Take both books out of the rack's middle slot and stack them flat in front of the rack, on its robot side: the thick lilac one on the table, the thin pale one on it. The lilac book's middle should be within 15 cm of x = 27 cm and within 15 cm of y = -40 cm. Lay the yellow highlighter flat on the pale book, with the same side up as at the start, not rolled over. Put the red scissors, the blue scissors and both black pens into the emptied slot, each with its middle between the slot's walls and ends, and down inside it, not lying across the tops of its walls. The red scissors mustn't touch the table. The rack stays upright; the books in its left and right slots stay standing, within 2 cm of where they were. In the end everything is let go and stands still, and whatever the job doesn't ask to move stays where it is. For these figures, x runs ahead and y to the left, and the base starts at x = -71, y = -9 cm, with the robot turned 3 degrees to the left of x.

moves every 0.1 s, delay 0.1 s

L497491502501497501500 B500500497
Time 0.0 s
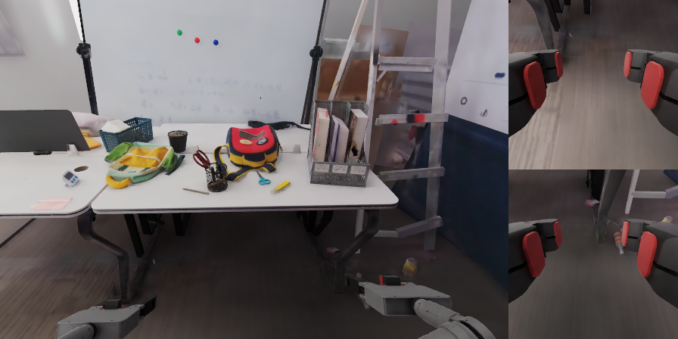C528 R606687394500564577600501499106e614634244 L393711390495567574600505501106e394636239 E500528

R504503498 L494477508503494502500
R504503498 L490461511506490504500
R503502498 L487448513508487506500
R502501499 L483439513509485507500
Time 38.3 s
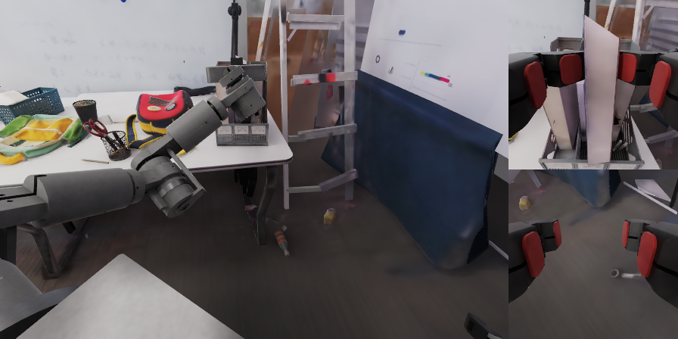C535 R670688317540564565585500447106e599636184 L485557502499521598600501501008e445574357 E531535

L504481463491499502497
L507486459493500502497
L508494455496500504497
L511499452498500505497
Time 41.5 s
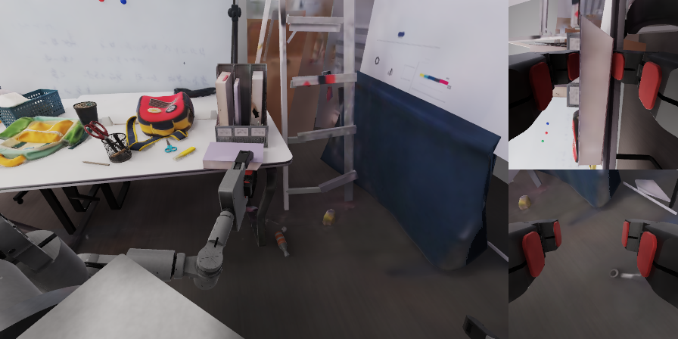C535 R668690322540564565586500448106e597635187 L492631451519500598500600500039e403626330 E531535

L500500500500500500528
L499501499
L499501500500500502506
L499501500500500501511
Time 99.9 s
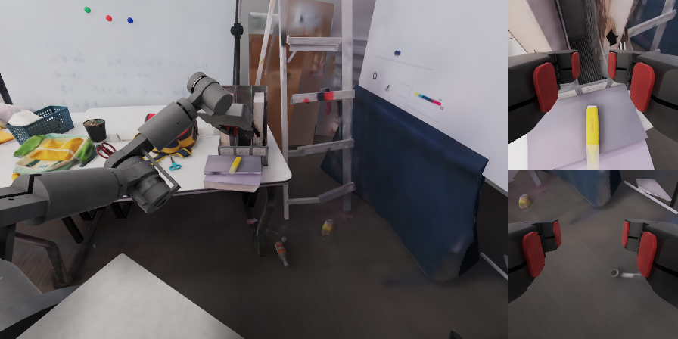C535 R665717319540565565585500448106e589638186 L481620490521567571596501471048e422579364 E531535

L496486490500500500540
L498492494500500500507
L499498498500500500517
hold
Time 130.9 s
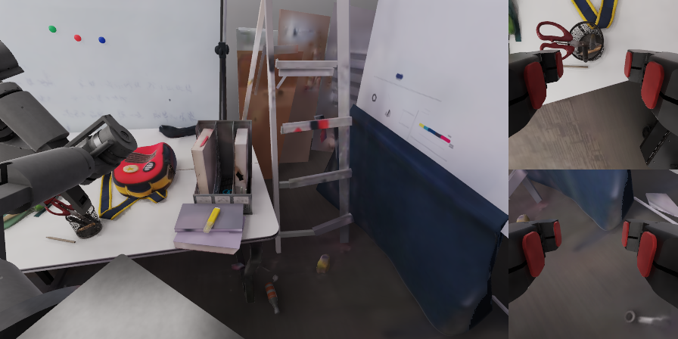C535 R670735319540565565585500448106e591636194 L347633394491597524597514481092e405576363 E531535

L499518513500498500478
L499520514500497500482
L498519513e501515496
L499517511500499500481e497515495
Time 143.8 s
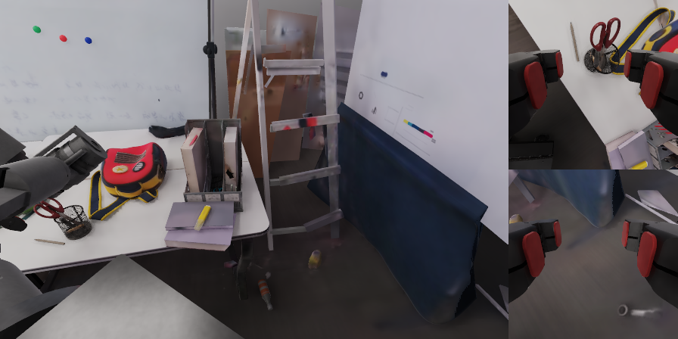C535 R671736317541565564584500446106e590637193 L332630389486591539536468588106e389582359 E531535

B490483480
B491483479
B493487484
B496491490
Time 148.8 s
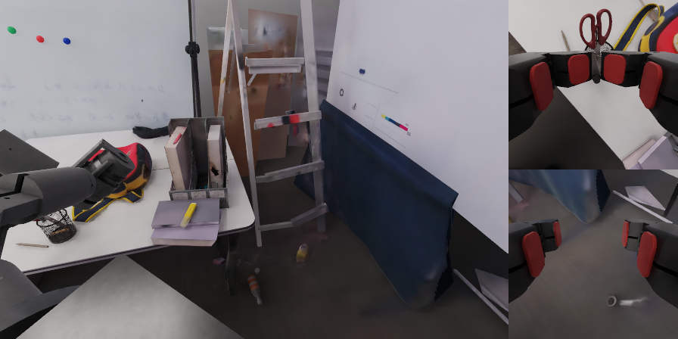C535 R674733319540565565585500447106e595634194 L330631386469585543546474585002e406587358 E531535

L504489495
L501498498
L500500500
hold
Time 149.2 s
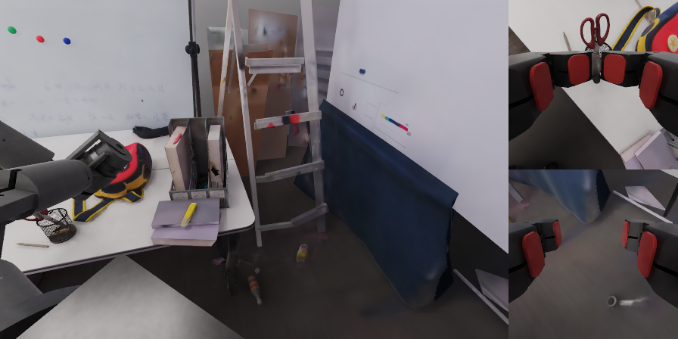C535 R674733319540565565585500447106e595634194 L331627385469585543546474585002e406583360 E531535

hold
L505499508
L510497516
L520495530
L527494541
L538493544498505501499
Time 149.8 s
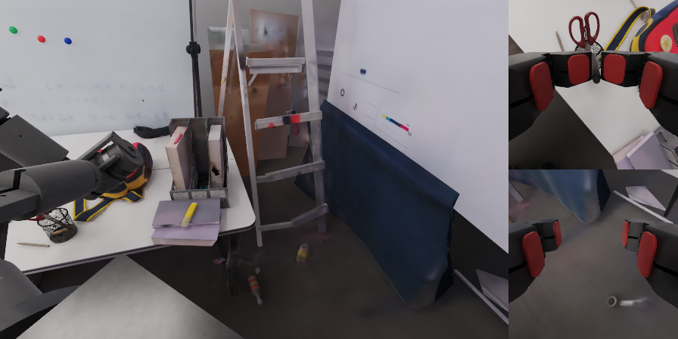C535 R674733319540565565585500447106e595634194 L337625394469585543545474585002e413583361 E531535

L549492544495510503499
L554492540493513504499
L557493536493514503499
L559494532493515503499
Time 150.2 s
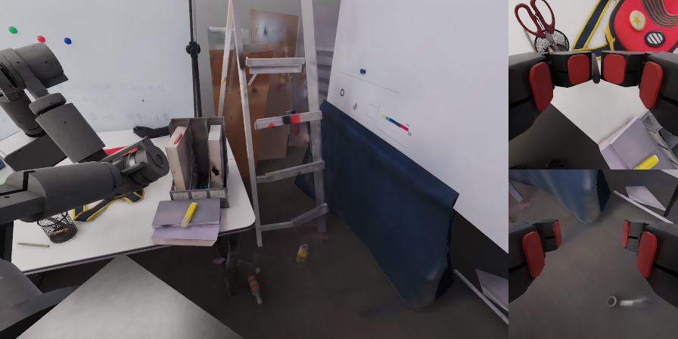C535 R674733319540565565585500447106e595634194 L357622412471587541559483579002e427582361 E531535

L560495530494516503499
L563497525495517503499
L565498521495517502499
L568499516496518502499
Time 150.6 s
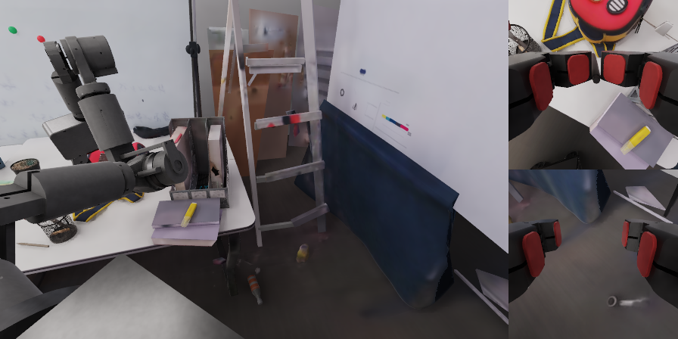C535 R674733319540565565585500447106e595634194 L383620423477589539577492564002e439579360 E531535

L567500512497519502499e523502491
L569502509498519502499e523505489
L569502507499519502499
L568505507499519503499
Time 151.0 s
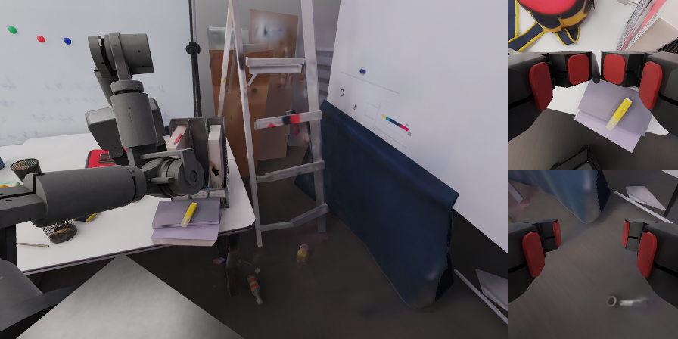C535 R674733319540565565585500447106e595634194 L412620429485590541591496541002e450578356 E531535

L567505509500519503499
L562509514500517502499
L555513520500514501499
L534523524500508501499e495514498
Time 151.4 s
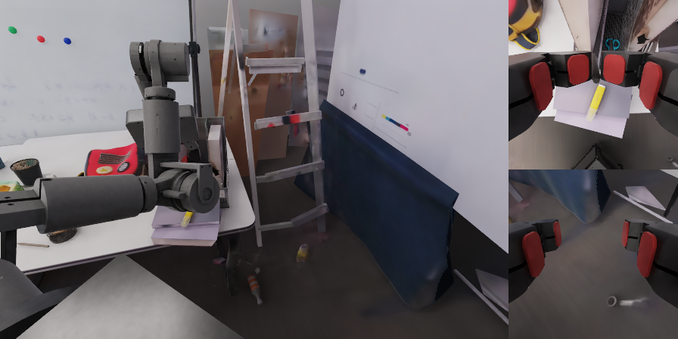C535 R674733319540565565585500447106e595634194 L439623434493590543599500515002e459581351 E531535

L513532525500503500499e484521502
L505533521
L503529517
L501524511
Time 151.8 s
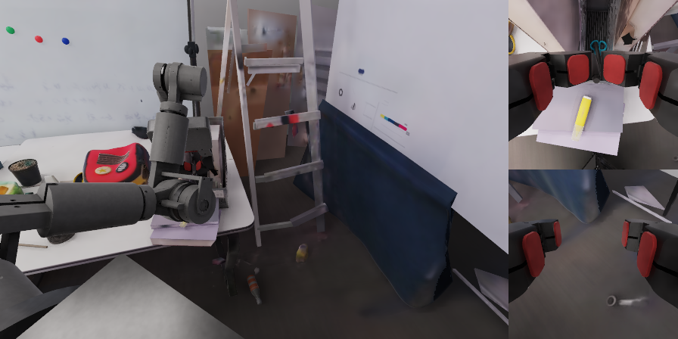C535 R674733319540565565585500447106e595634194 L446636443495590544600501510002e456587350 E531535

L500521506
L500518504e489515498
L500517503e488515499
L500511500500500500524
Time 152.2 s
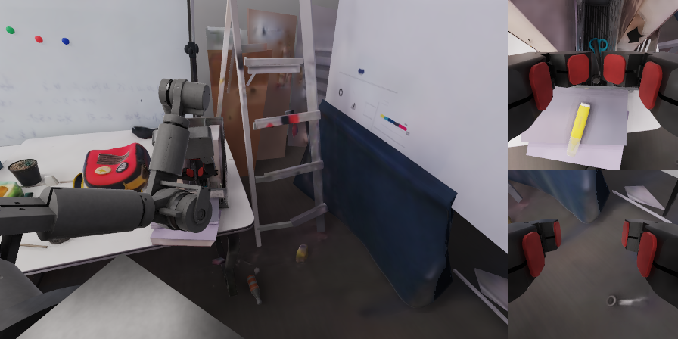C535 R674733319540565565585500447106e595634194 L446645446495590543600501510002e453592349 E531535

L500501499500500500524
L500496497500500500537
L501493495500500500521
L502488489500500500527
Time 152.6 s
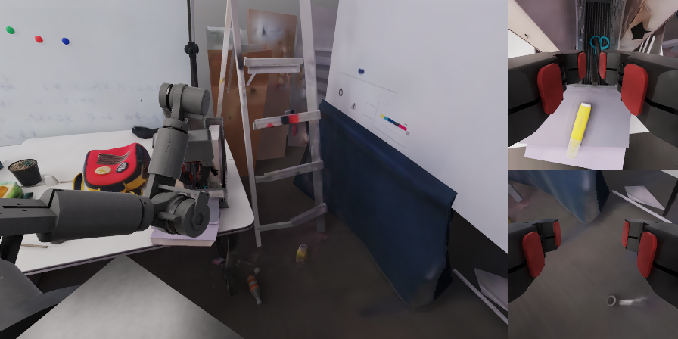C535 R674733319540565565585500447106e595634194 L445646445495590543599501510032e452594348 E531535

L502484484500500500538
L502482480500500500540e500499501
L502480479500500500540e500498502
L502483481499501500515
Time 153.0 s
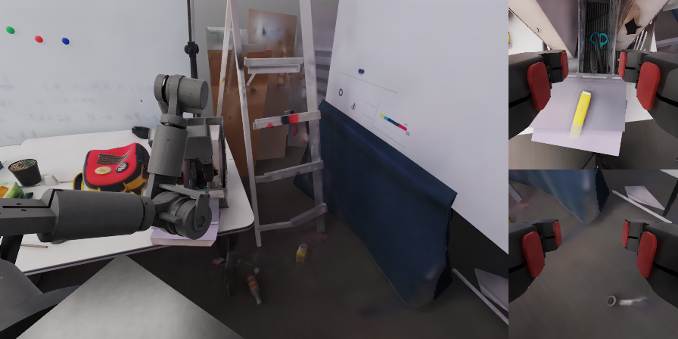C535 R674733319540565565585500447106e595634194 L447638439495590544600501510094e453593348 E531535

L502484485500501500525
L501491492
L501497498
hold
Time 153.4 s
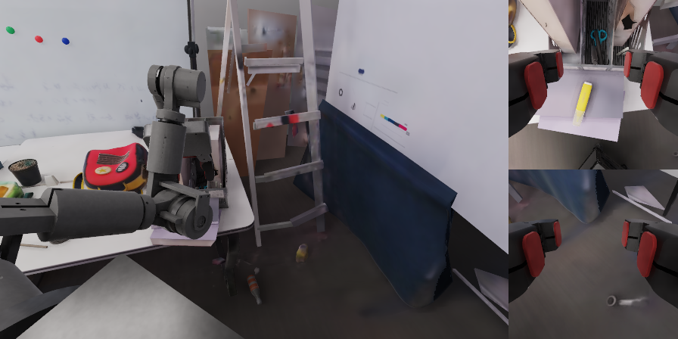C535 R674733319540565565585500447106e595634194 L447633433495590543600501509106e454591349 E531535

hold
L500500500500500500505
L500500500500500500505
L490500498499497500500
L481500496499494499500
L465500492499489498500
L451501489498484498500
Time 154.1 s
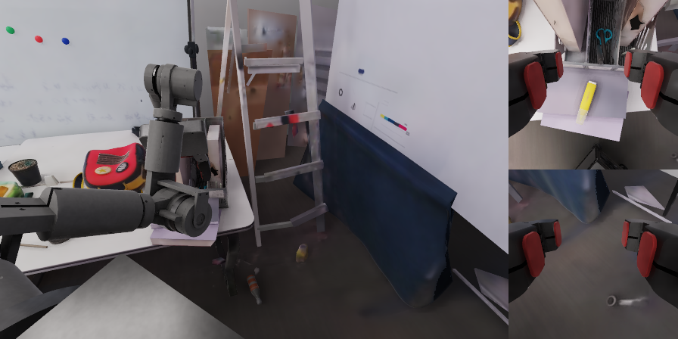C535 R674733319540565565585500447106e595634194 L441634432494590542599500515106e452591350 E531535

L441500486497481498500
L435500485497479497500
L433500485498479497500
L432500484498479498500
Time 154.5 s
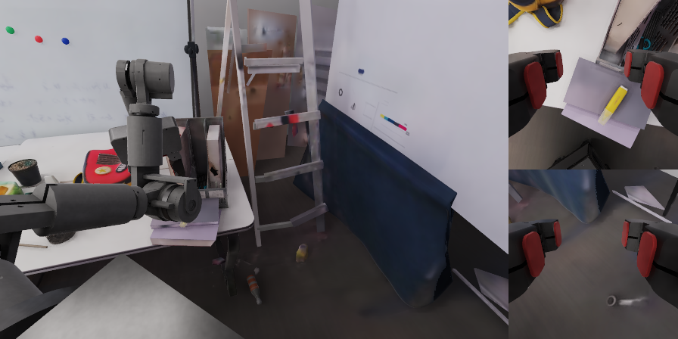C535 R674733319540565565585500447106e595634194 L416634426486592536590498542106e445589354 E531535

L432499483498478499500e479490510
L432498484498478499500e479489510
L433499483499478498500
L433499484500479499500
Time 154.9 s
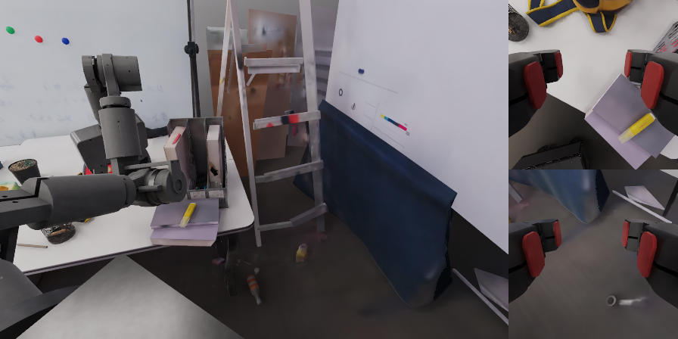C535 R674733319540565565585500447106e595634194 L387634419478594527572497569106e434586359 E531535

L433499484499479500500
L434499484499478500500
L432498483500478500500
L433498483500478500500
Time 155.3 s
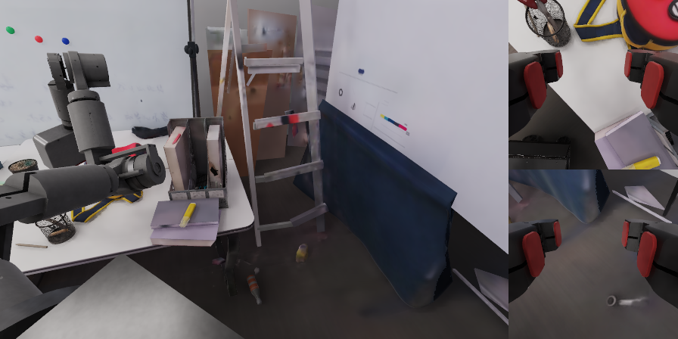C535 R674733319540565565585500447106e595634194 L359633412471594518546498589106e420582362 E531535

L432498483501478501500
L432498483501478502500
L438498484501480502500
L444498485501483502500e459489494
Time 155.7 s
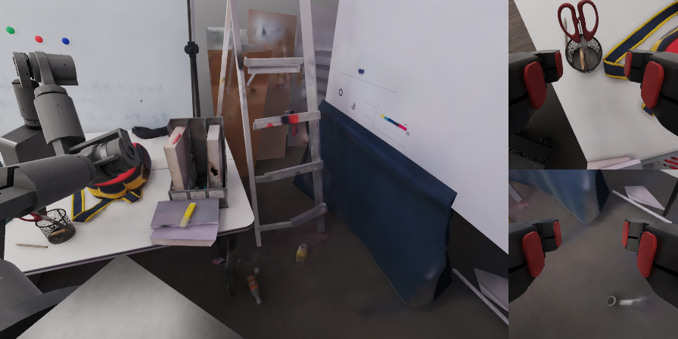C535 R674733319540565565585500447106e595634194 L331633405465593508516497599106e406576363 E531535

L461498490501488501500e466493493
L473498493500491501500
L487499497500496501500
L496499500
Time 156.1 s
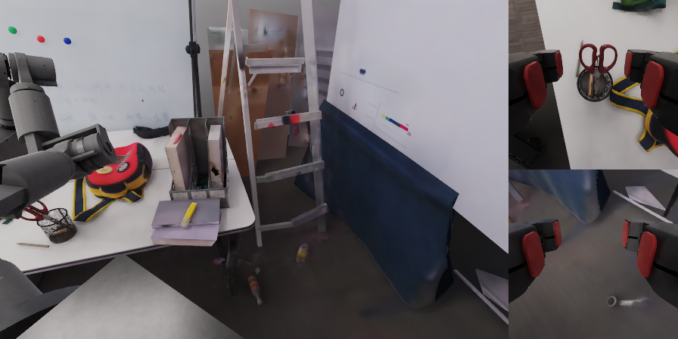C535 R674733319540565565585500447106e595634194 L315632400462593502498497600106e394573361 E531535

hold
hold
hold
L499509502501500499500
L497518504
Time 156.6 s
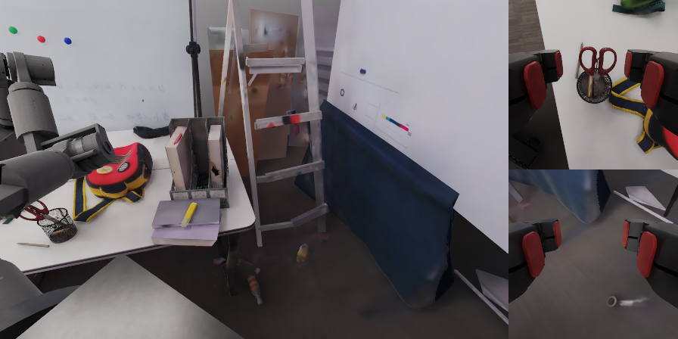C535 R674733319540565565585500447106e595634194 L315632401462593503498496600106e394573361 E531535

L495523505501501499500
L494526506501501498500e491514493
L494523504e491513493
L495518503
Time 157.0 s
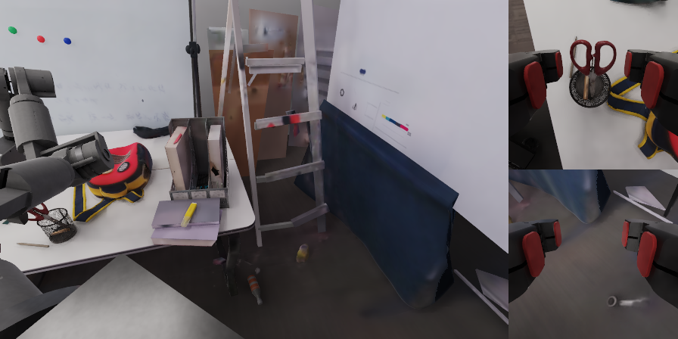C535 R674733319540565565585500447106e595634194 L313642404465593505499495600106e392577359 E531535

L494516501
L494515501
L497508500501500500495
L499502500501500500495
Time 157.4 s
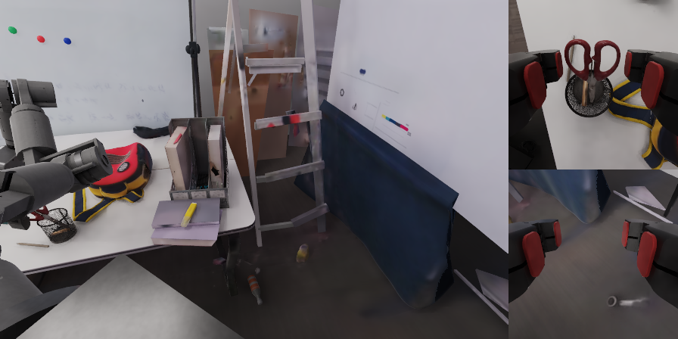C535 R674733319540565565585500447106e595634194 L311649404465593505499494600100e391580358 E531535

L500500500500500500492
L499500500500500500492
L500500500500500500492
L500500500500500500492
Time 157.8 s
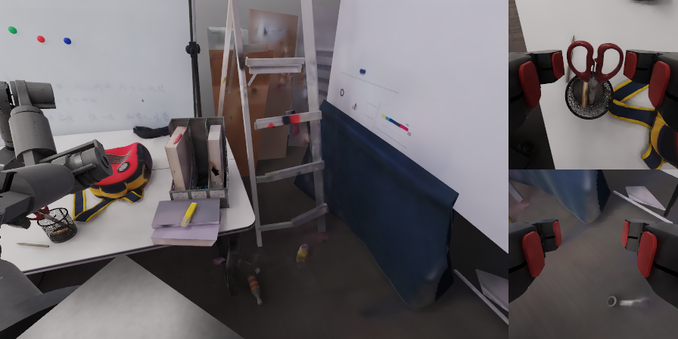C535 R674733319540565565585500447106e595634194 L310649404465593505499494600080e391581357 E531535

L500500500500500500492
L500500500500500500492
L498494500500500500492
L495487500500500500492
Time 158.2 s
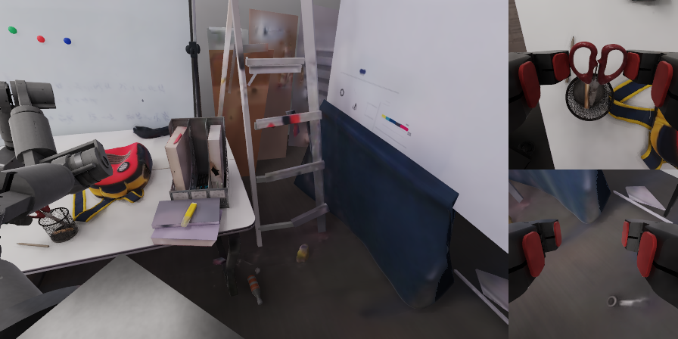C535 R674733319540565565585500447106e595634194 L310649404465593505499494600060e391580357 E531535

L494483500500500500492
L494480500500500500495
L491472499500500500495
L489465499500500500506
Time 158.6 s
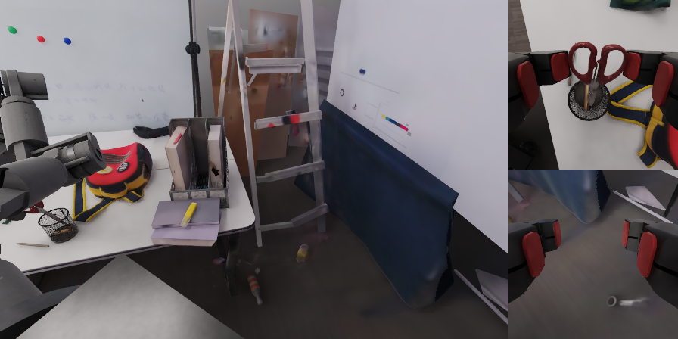C535 R674733319540565565585500447106e595634194 L308641403465593505499494600058e387574358 E531535

L488463499e476470495
L488462499e474469492
L491470499
L493478499
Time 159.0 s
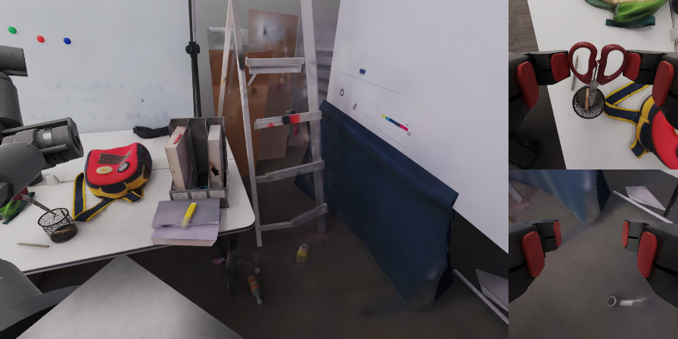C535 R674733319540565565585500447106e595634194 L302626403464593505499495600058e379562356 E531535

L496489500
L499497501e494499497
L500500500e495502497
hold
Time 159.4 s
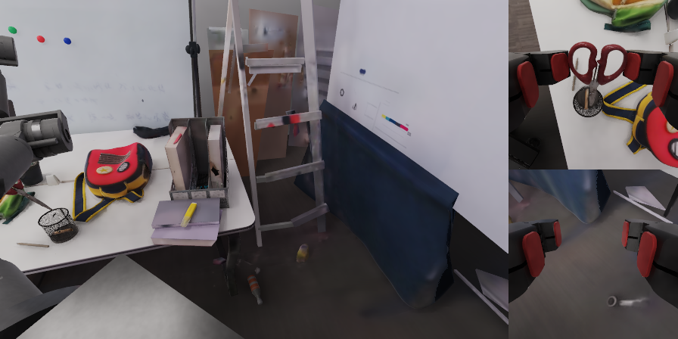C535 R674733319540565565585500447106e595634194 L301622403465593505499494600058e377557355 E531535

hold
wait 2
L495494505
L490488510
L485479519
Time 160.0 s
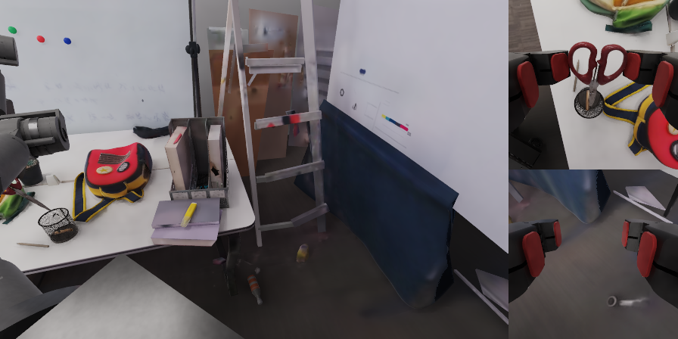C535 R674733319540565565585500447106e595634194 L300620404464593504499495600058e375553354 E531535

L483473525503501503500
R499496502 L490484514502500501500e481452484
L497494506498499497500e488458490
R496504503e494479524 L526496507495499498500e508479507
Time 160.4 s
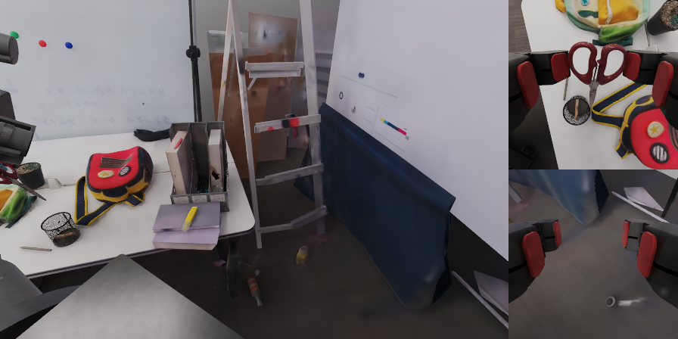C535 R671744318542564564584499446106e587640199 L289624415461592508501492600058e362550352 E531535

R491505505e496486517 L548485515493500502500e524496521
R484508506e496497507 L559483516494502505500
R483506512e497505502 L564486515495504505500e528515520
R490510506 L565491515497507505500
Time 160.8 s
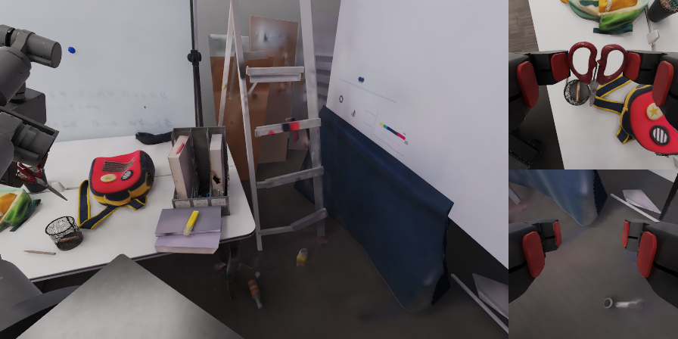C535 R676744320541564565585499447106e593636202 L312621414458591501501499600058e373548353 E531535

R495510500 L565492514498509505500
R500508494 L566494513499512505500
R501505494 L566496512499514505500
R500505495 L566497513501516505500
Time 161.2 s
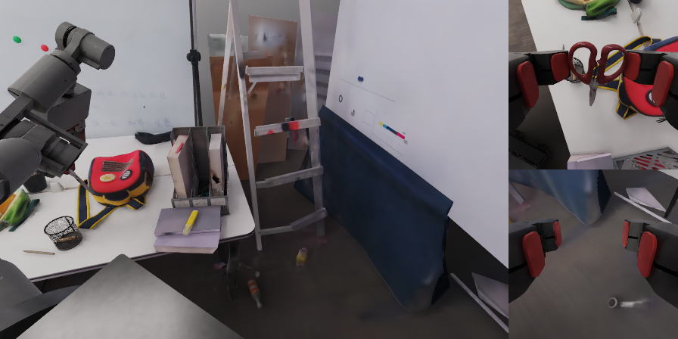C535 R668745320541564565585500447106e586636204 L336615424451587507517502599058e377556361 E531535

R501502498 L566498512501517505500
R500502498 L566498512503517505500e526526509
L565499510506516505500e528527508
L566502511508514505500
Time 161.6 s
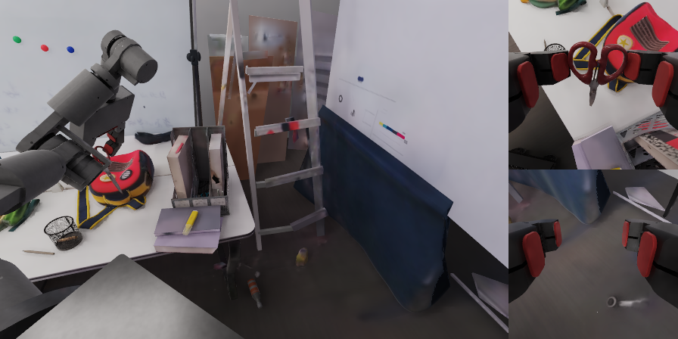C535 R669746319541564565585500447106e586636204 L364614430449583523540500591058e387565365 E531535

L565502511510512505500
L565503511511513505500
L566503510512513505500
L567503511512514506500
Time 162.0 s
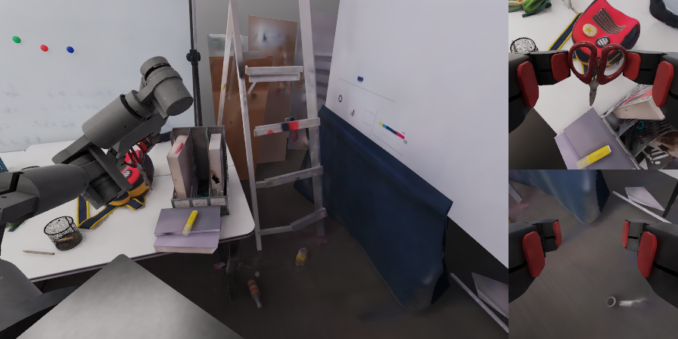C535 R669746319541564565585500447106e586636204 L392614434449574545558490581058e399575366 E531535

L565505512512514506500
L565506513511515506500e522516498
L565506513511516507500e522517497
L558506513510515507500
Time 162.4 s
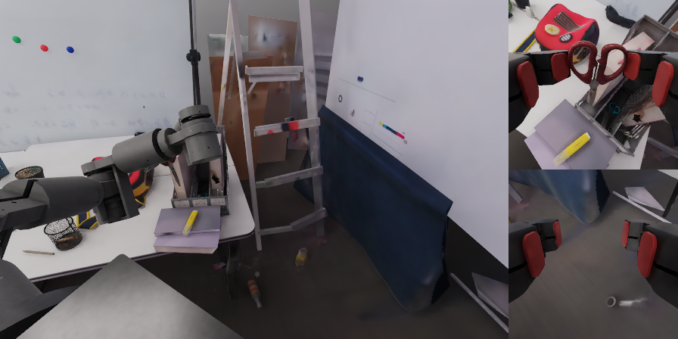C535 R669746319541564565585500447106e586636204 L420616440455559567575483564058e410584365 E531535

L552507512509514507500
L537505508506510505500e514523491
L524504505504506503500e511524490
L512504502502503501500
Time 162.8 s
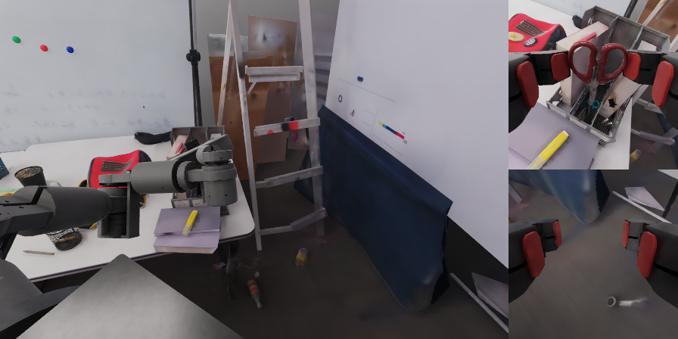C535 R669746319541564565585500447106e586636204 L440618444465547581586483548058e417591363 E531535

L503501501
hold
hold
hold
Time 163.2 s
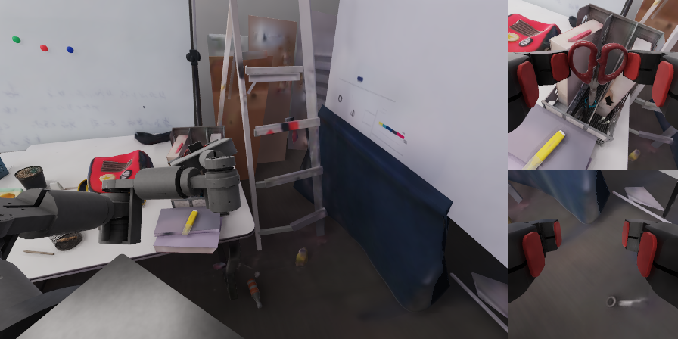C535 R669746319541564565585500447106e586636204 L442619444466546582587483546058e417594361 E531535

hold
L500510500500501501500
L500518502499503501500
L499529504498504500500
L499539504497505500500e484533481
L500539504493505500500e489531481
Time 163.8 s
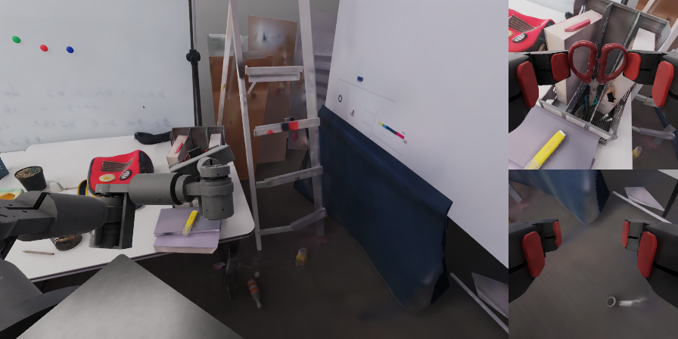C535 R669746319541564565585500447106e586636204 L442627446469547582589485542058e413597360 E531535

L499537504490503500500
L499534504487502499500
L500532504486503498500
L501527503488502498500
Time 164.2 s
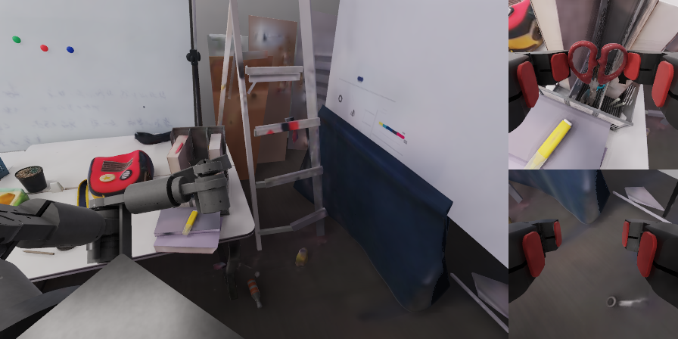C535 R669746319541564565585500447106e586636204 L441645447474563573591492540058e409603356 E531535

L500519503491501499500e503499501
L501517502493501499500e503500500
L501516502494501499500
L500509501496501500540
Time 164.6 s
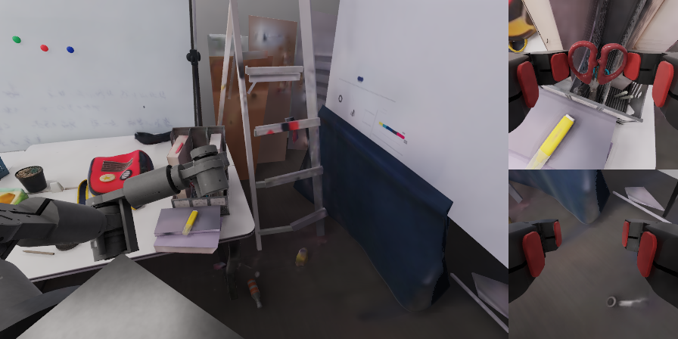C535 R669746319541564565585500447106e586636204 L441652448475570567592495539058e409602356 E531535

L500502500499500500540
L500501500500500500532
L500501500500500500517
L500500500500500500507
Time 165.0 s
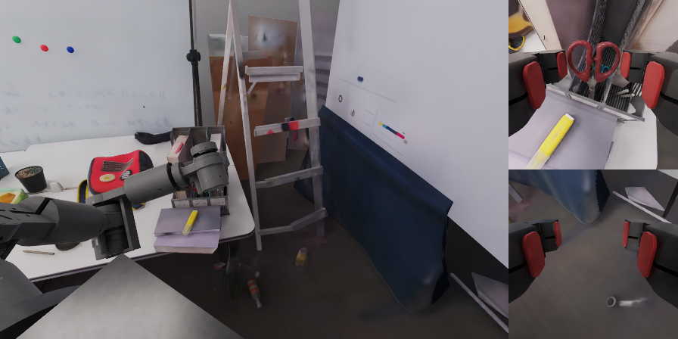C535 R669746319541564565585500447106e586636204 L441653449476572565592496539086e409602357 E531535

L500500500500500500512
hold
L500500499500500500505
L503498494500500500512
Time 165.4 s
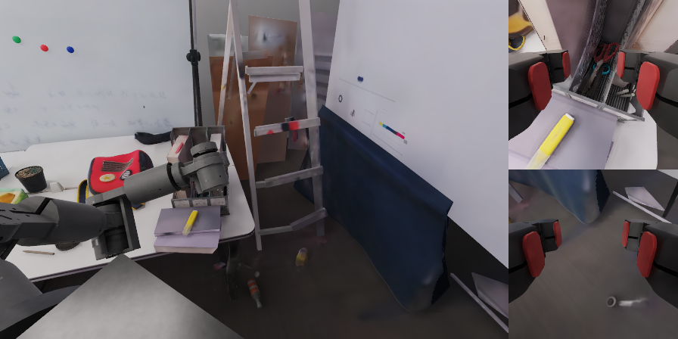C535 R669746319541564565585500447106e586636204 L441653449476572565592496539093e409602357 E531535

L504496489
L506491482500500500514
L509488476500500500523
L509487472
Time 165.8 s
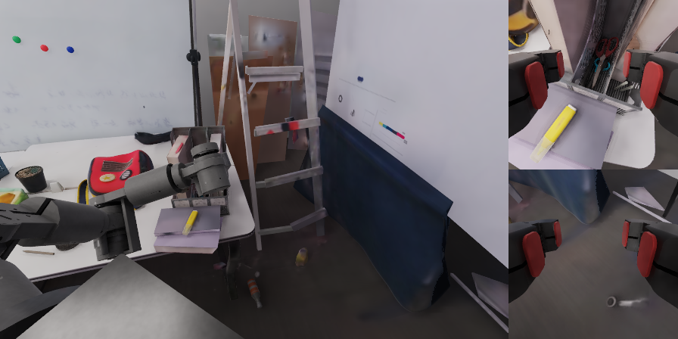C535 R669746319541564565585500447106e586636204 L443651443476572565592496539106e411602356 E531535

L511486470
L509488474
L506491479
L504496489
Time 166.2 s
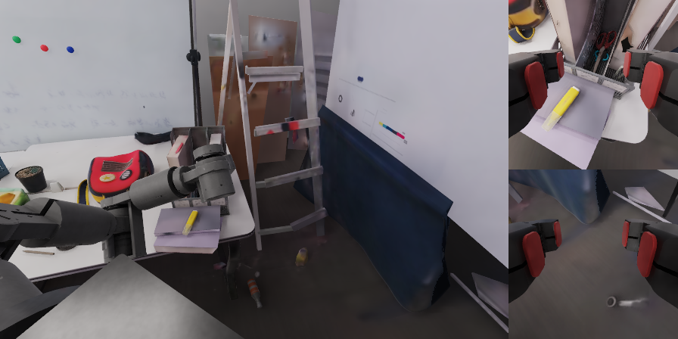C535 R669746319541564565585500447106e586636204 L447645431476572565592496539106e417603356 E531535

L501499497e505503497
hold
hold
hold
